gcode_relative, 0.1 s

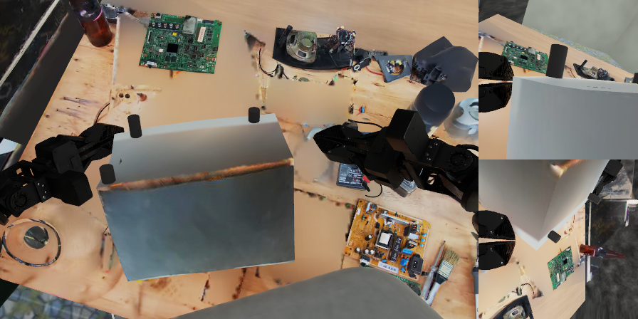R 478 -144 204, 49 68 -54, 85 -52 12, 0. L 540 237 123, 64 -59 -49, -67 -12 -74, 0. Camera 147 9 975, 36 -1 -93, -3 -100 0

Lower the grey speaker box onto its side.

T1 G91 G1 X2.1 Y2.2 Z-3.8 A-0.2 B-0.6 C0.6 S0.0
